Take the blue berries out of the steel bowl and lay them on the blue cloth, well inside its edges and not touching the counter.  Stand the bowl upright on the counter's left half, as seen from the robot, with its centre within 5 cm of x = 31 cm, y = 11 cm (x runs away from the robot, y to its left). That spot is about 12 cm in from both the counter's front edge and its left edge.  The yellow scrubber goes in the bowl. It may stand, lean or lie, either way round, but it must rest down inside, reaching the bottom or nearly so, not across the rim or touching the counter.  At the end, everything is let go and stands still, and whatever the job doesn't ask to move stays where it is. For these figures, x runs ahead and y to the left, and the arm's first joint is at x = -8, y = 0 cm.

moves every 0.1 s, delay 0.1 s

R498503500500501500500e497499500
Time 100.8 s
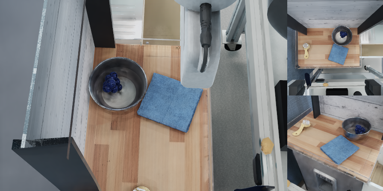C568 R516623323500600500504500600078e632539318

R492510501499505500500e487495499
R483521503498511501500e473490498
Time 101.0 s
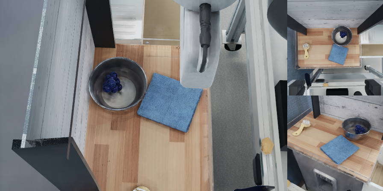C568 R516624323500600500506500600078e631538318

R475532506497515501500e458486497
R473541509497518501500e448486498
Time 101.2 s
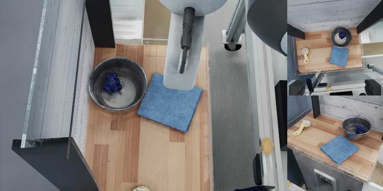C568 R512629324499600498516502599078e625536318

R473547511497522502500e441489501
R475553514497525502500e437493504
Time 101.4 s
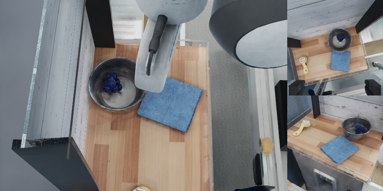C568 R506638326498600496531505595078e613534317

R479557516497526502500e433498508
R484559518497527501500e433504512
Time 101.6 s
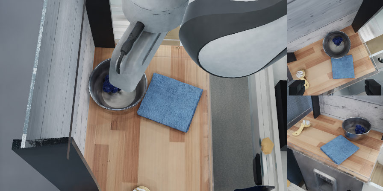C568 R501653331495600493554508584078e597533319

R489557519498527501500e437509515
R495554518499525501500e443513516
